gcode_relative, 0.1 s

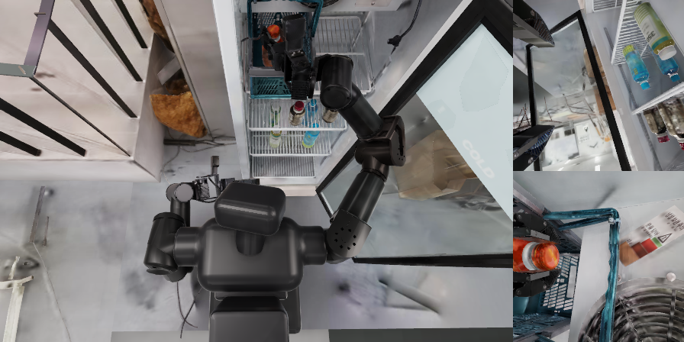R 622 -68 717, 93 25 -26, 26 -96 0, 38. L 291 -24 225, 19 -93 -31, -26 -35 90, 106. Camera -35 -16 1344, 32 0 -95, -1 -100 0

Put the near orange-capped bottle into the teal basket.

T1 G91 G1 X2.4 Y0.2 Z-2.0 A-0.1 B0.2 C0.0 S0.0
